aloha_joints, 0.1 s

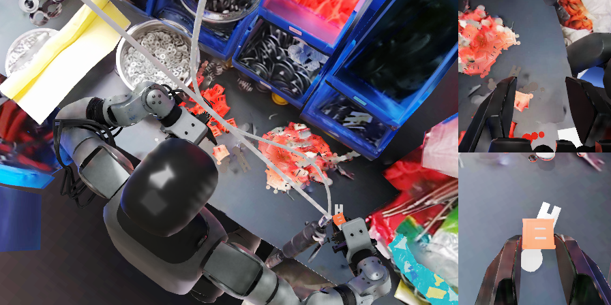R joints -17 -53 12 53 25 -31 72, 216 -288 16, 40 62 -68, 84 -55 -1, 25. L joints -20 54 -5 -52 -23 55 -70, 153 46 149, -7 -78 -62, -100 8 1, 42. Camera 34 -104 1324, 12 9 -99, 60 -80 0
[-0.349, 0.939, -0.079, -0.911, -0.398, 0.953, -1.222, 0.51, -0.294, -0.922, 0.208, 0.921, 0.433, -0.547, 1.253, 0.30]

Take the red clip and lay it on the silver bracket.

[-0.349, 0.939, -0.079, -0.911, -0.398, 0.953, -1.222, 0.52, -0.293, -0.922, 0.207, 0.921, 0.433, -0.547, 1.253, 0.24]
